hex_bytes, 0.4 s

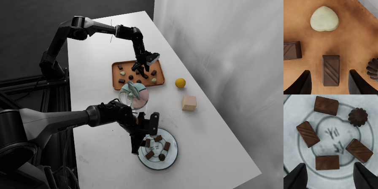R 21 605 196, 41 91 -8, -17 -2 -99, 48. L 21 639 605, 21 96 -19, -63 -1 -78, 38. Camera 681, 0 82 57, 100 0 0

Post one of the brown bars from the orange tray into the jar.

8008008008008008007F97D37F683C8007F68059BF
